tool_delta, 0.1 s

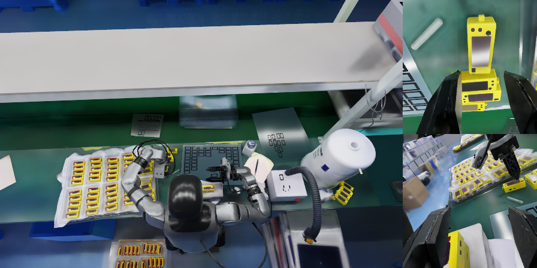R 29 1034 353, -100 7 -1, 2 41 91, 54. L -201 1125 443, 1 99 15, -99 -1 10, 39. Camera 1176, 0 87 49, 100 0 0

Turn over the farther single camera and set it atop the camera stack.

R500500500500500500501 L500498500500500500501
